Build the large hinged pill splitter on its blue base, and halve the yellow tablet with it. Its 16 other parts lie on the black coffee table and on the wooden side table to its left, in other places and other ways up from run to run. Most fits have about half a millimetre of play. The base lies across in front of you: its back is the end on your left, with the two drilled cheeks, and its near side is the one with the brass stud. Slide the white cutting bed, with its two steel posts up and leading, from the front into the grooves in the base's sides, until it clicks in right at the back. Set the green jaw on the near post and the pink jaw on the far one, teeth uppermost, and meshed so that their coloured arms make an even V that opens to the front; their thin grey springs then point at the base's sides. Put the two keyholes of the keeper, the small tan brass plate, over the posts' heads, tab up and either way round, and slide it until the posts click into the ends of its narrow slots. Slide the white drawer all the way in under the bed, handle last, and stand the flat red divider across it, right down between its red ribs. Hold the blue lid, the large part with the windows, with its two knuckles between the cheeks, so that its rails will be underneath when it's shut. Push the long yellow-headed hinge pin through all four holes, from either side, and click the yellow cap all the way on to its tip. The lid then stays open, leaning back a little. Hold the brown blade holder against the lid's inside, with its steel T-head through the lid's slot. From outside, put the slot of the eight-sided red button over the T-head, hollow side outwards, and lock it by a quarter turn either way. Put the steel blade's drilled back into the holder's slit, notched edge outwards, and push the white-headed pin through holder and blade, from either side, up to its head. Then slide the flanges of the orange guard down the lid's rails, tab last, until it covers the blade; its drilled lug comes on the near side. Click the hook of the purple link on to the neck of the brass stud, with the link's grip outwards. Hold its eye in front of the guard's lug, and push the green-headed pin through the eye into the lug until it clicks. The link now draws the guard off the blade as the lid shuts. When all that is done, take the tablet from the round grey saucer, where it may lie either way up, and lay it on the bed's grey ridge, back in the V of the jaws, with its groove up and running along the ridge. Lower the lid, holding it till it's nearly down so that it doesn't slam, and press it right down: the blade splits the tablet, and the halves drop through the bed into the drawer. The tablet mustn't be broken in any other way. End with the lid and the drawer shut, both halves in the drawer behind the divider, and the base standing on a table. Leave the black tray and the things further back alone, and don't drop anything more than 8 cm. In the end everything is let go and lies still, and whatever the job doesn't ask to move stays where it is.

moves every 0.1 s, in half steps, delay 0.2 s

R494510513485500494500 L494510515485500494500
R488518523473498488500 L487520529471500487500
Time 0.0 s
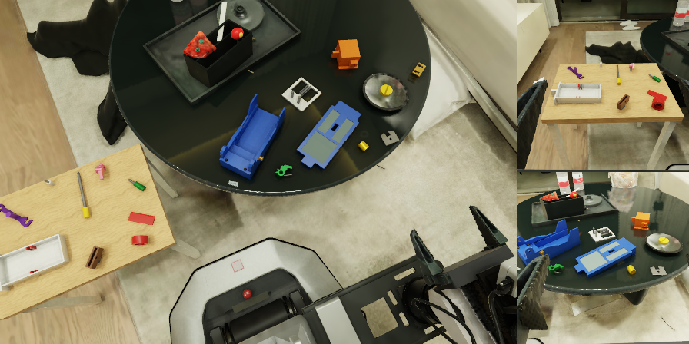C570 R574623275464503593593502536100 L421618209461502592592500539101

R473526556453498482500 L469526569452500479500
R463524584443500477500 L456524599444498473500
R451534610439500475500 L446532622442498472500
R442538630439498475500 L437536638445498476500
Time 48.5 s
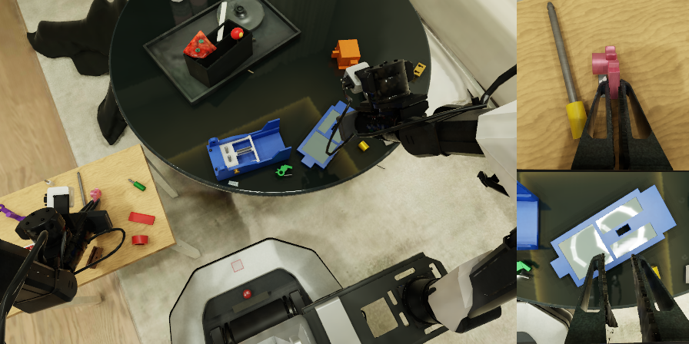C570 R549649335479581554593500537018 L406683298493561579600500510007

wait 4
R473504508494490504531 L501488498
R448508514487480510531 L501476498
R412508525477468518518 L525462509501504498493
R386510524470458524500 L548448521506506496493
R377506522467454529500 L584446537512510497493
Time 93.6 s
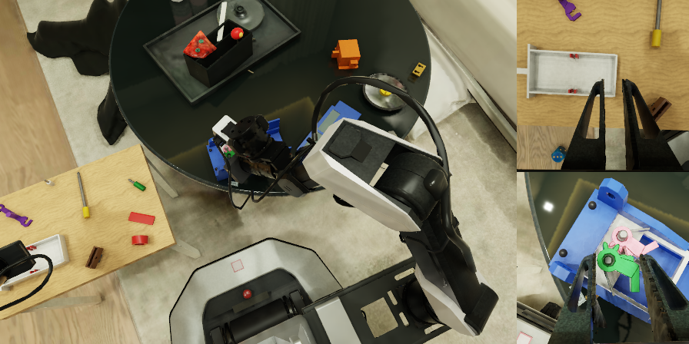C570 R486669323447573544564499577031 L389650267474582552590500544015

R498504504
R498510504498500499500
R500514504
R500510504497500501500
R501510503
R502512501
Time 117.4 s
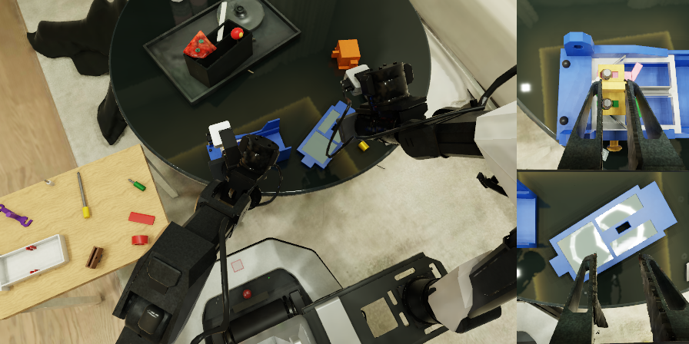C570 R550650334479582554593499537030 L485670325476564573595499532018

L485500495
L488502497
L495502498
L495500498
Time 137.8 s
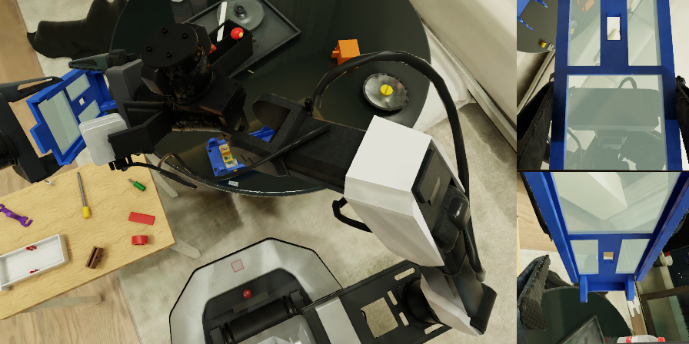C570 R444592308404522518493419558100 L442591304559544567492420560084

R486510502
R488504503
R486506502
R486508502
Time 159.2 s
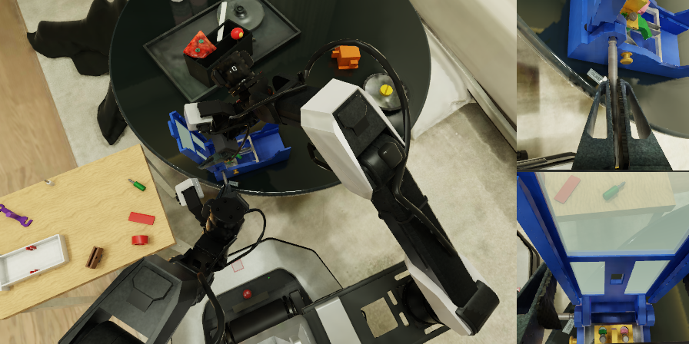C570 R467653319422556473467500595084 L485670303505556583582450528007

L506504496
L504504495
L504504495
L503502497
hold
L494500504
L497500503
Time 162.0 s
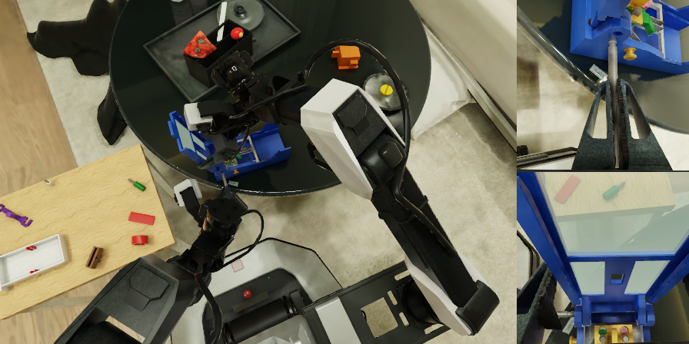C570 R467653319422556473467500595084 L484671302507557582581449528007

L501490507
L499490506
L500490504
L502490505
L503492503
L501496503
hold
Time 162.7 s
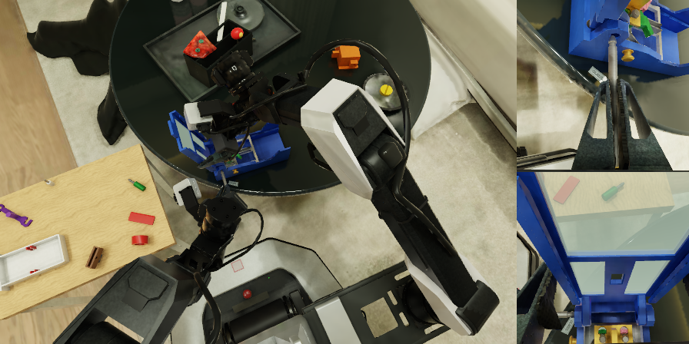C570 R467653319422556473468499595084 L484670302507556582581448528007

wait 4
L504506502499502502494
L505510504498502504494
L508514506498502505494
L507514503
L505512504
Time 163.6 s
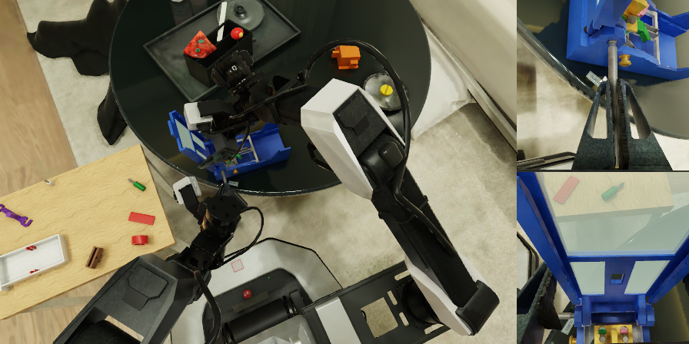C570 R467653319422556474468499595084 L484670304506556583581449528007

L500510504
L500500500500500500494
L500500500
hold
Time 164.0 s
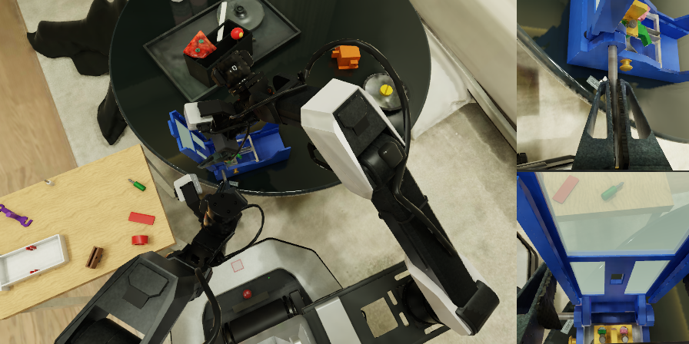C570 R467653319422556474468499595084 L484670305506556583582450528007

hold
L505504493
L507504490497502501494
L509506484
L510506483497504501494
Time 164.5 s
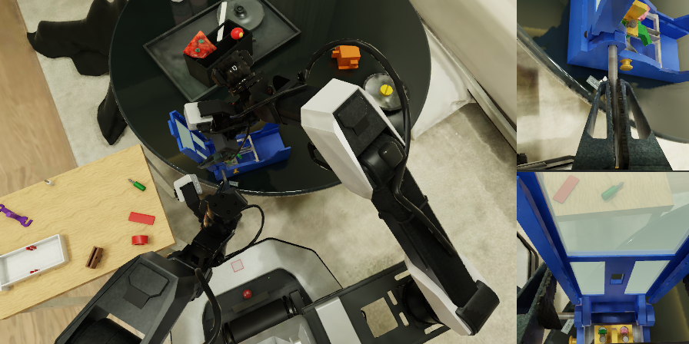C570 R467653319422556474468499595084 L484670304505555583582450528007

L508504486
L507504490
L506508492
L505508493
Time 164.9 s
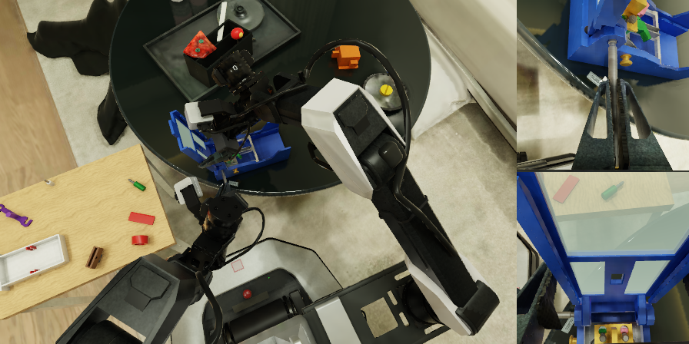C570 R468653319422556474468500595084 L484670303506555583582450528007

L505508493
L505508493
L503508493
L502508495
L502504496
L501504498
hold
L499506502496502498494
L498512505
L498512504
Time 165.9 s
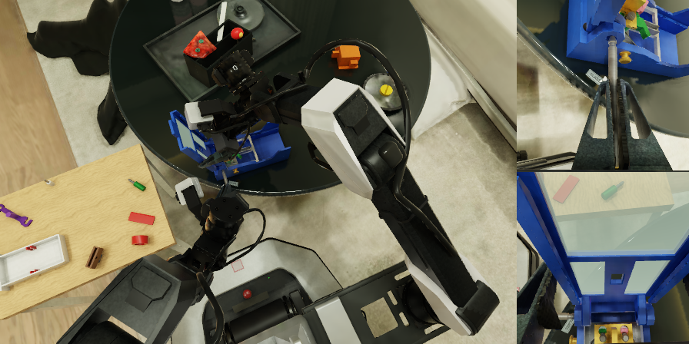C570 R468653319422556474468500595084 L485670303506556583582450528007

L499510506497500501494
L501510507
L500500500
L500500500500500500494
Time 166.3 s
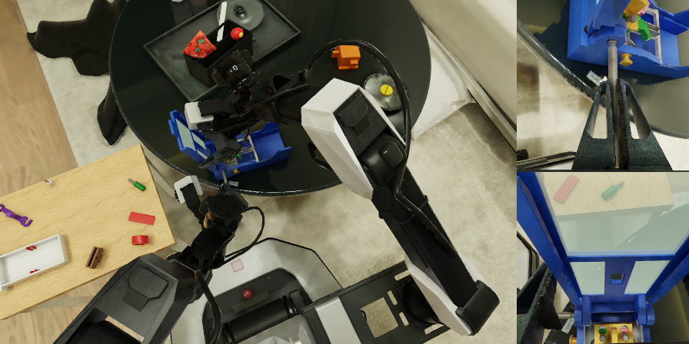C570 R468653319422556474468500595084 L484670304506557582582450528007

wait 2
L505504493
L507506490
L510506487500502500494
L512506488
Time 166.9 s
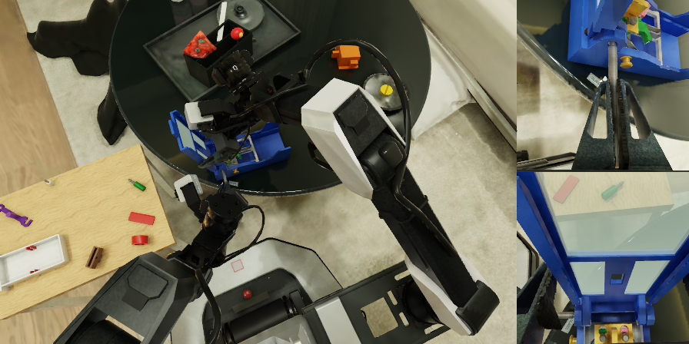C570 R468653319422556474468500595084 L484670304505556582582451529007

L509504491
L507504494
L503504497
hold
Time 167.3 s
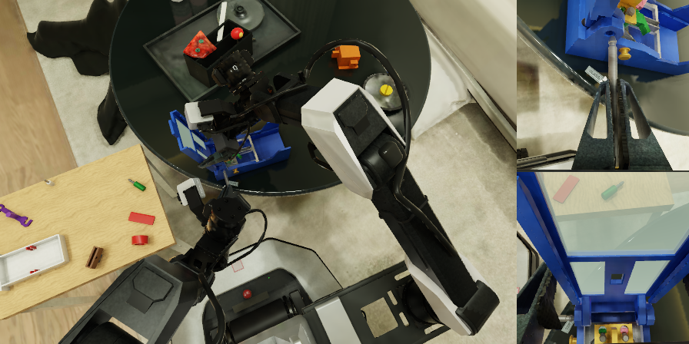C570 R468653319422556474468500595084 L486670302506556582582450528007

hold
L492502503
L487500505502498501494
L484500506
L487500505
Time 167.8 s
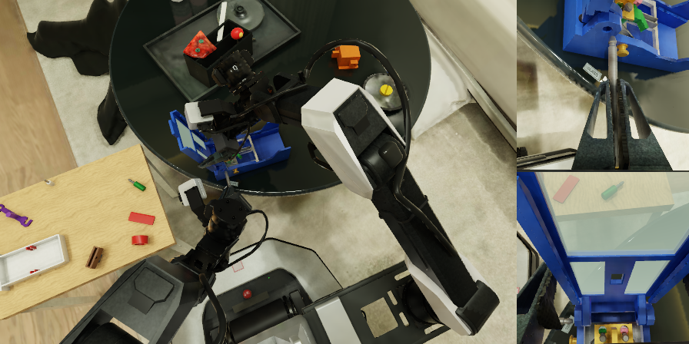C570 R468653319422556474468500595084 L486670302507556582582450527007

L492500503
hold
hold
L498502504
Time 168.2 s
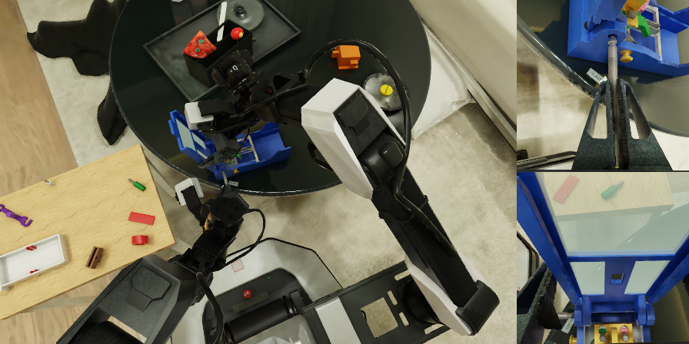C570 R468653319422556474468500595084 L484670303506556583582450528007

L500504509498502499494
L500506509
L500508509
L501508507
L499506508
L500500500500500500494
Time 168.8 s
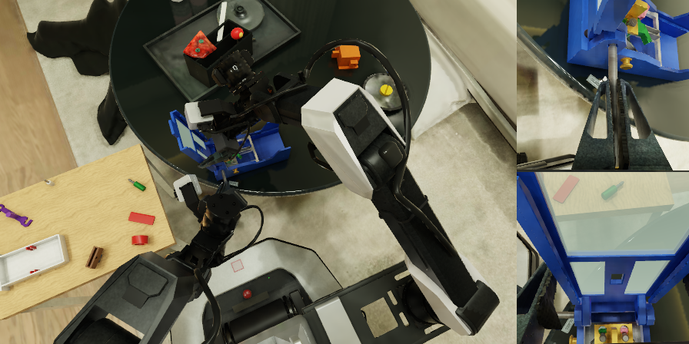C570 R468653319422556474468500595084 L484670304507556583582450527007

L500500500
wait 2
L506500496
L510502491
L511500490
L512502488
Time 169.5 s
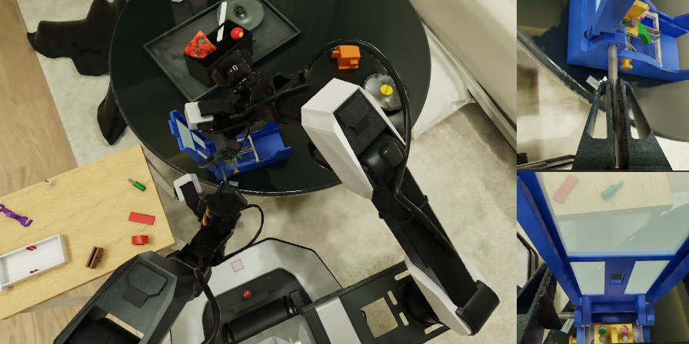C570 R468653319422556474468499595084 L484670304506556583582450527007

L513504486498502499494
L510504487
L509504491
L507502494
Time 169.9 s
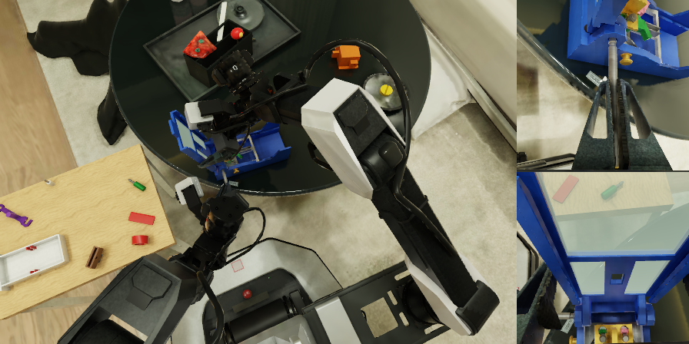C570 R468653319422556474468499595084 L485670303506555583582450528007

L508502497
L503502497
hold
hold
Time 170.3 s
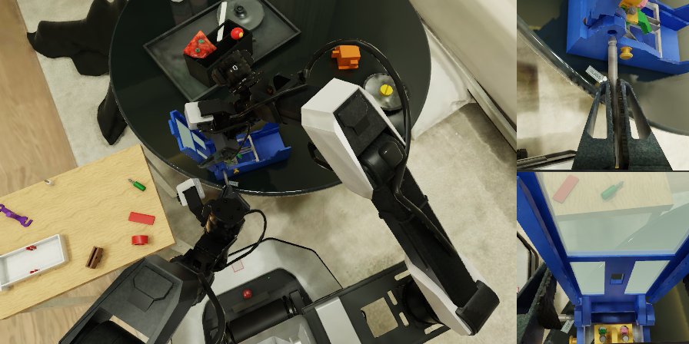C570 R468653319422556474468499595084 L485671302507556583582450527007

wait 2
L500498500
L497496501499498502494
L497498501
L498496499
L499494502
L499494502
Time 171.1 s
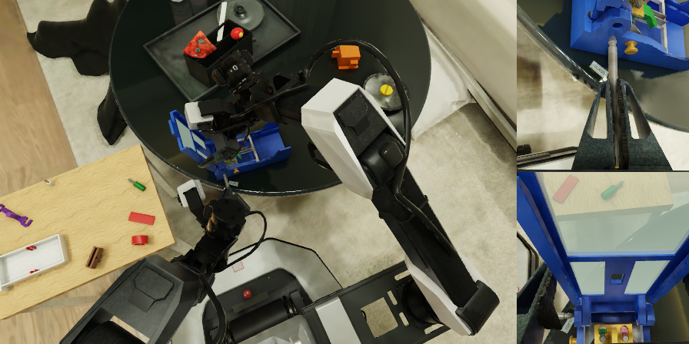C570 R468653319422556474468499595084 L485672301506558581583451528007

L499492502
L499492502
L501494503
hold
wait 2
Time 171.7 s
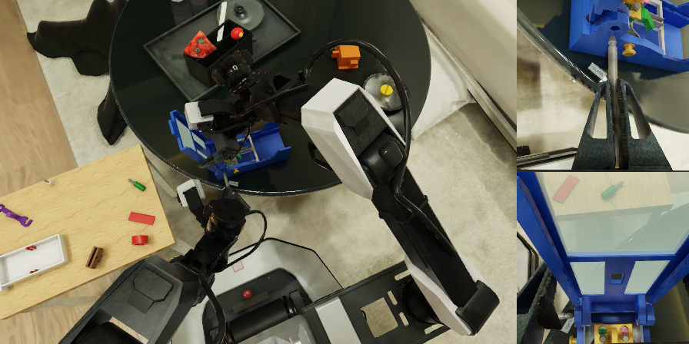C570 R468653319422556474468499595084 L485671302506557582582451528007

L498496504501500503494
L499492506502500505494
L499494506
L501496503
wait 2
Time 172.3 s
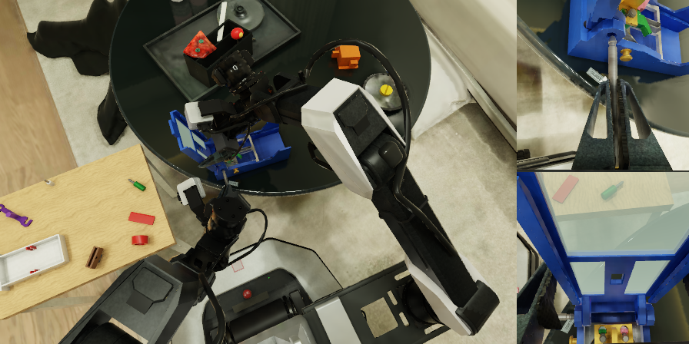C570 R468653319422556474468500595084 L485670302505556582583452528007

L497502503499500497494
L493506506498500495494
L493508506
L492510508
L497508507
L500500500
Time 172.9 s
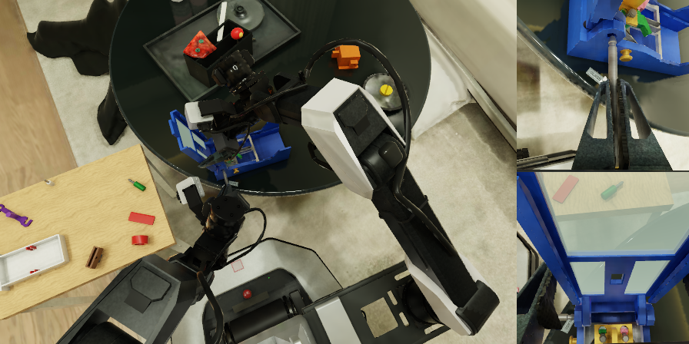C570 R468653319422556474468500595084 L485670303506557582583451528007

hold
hold
hold
L502502496
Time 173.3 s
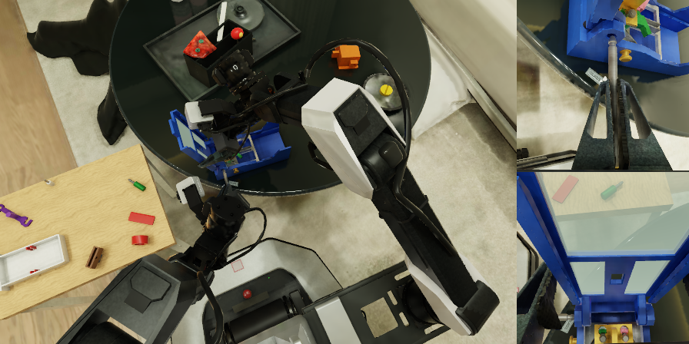C570 R468653319422556474468500595084 L485670303506557582582451528007

L504500491501500498494
L503500493
L501504494
hold
hold
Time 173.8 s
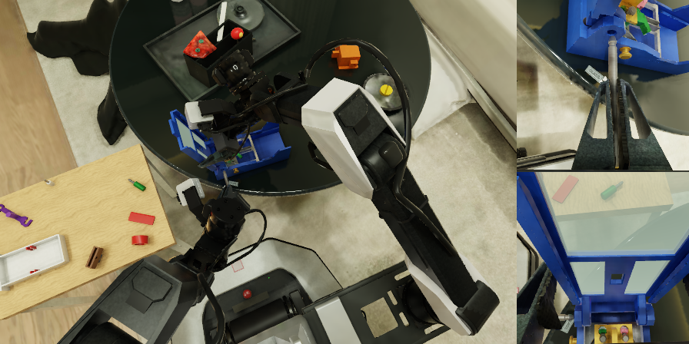C570 R468653319422556474468500595084 L485670302506556582582450528007

hold
L497498497499502502494
L496496494500502504494
L497496497
L500496500
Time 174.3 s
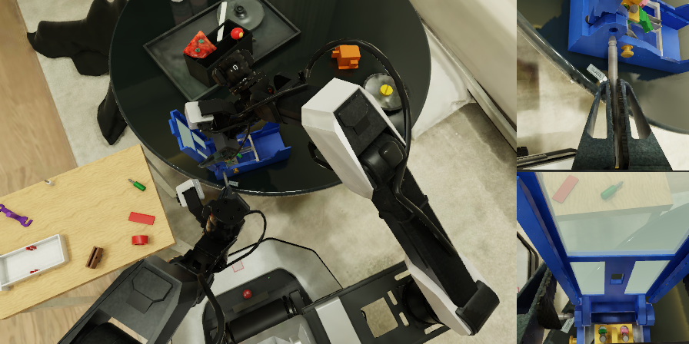C570 R468653319422556474468500595084 L485671301506557582582450528007

hold
hold
L500496500
L501496503501498498494
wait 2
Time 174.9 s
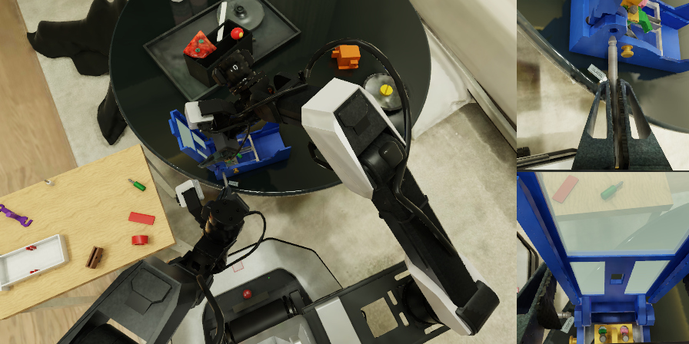C570 R468653319422556474468500595084 L485670301506556582583451528007

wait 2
L496500505
L491502509499500497494
L491502509
L491502509
L494502508
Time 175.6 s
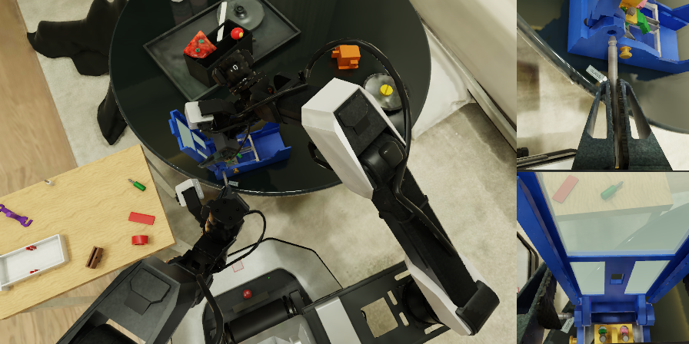C570 R468653319422556474468500595084 L485670302506556582582450528007

L495502511
L494502513
L493500510
L495500507
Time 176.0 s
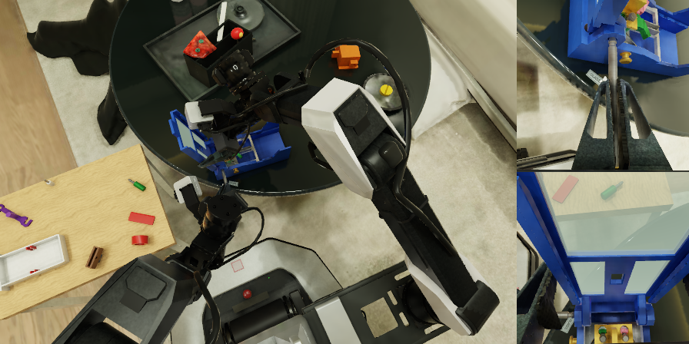C570 R468653319422556474468500595084 L484670303507557582582450528007

L496500505
L496500505
L496500505
L497500503
L497500503
L497500503
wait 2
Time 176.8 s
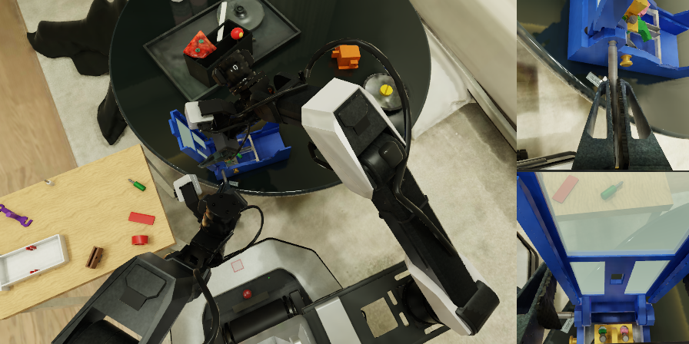C570 R468653319422556474468500595084 L484670304507557582582449528007

hold
L497500507
L495502511501500503494
L494502513
L493500516
L491498520
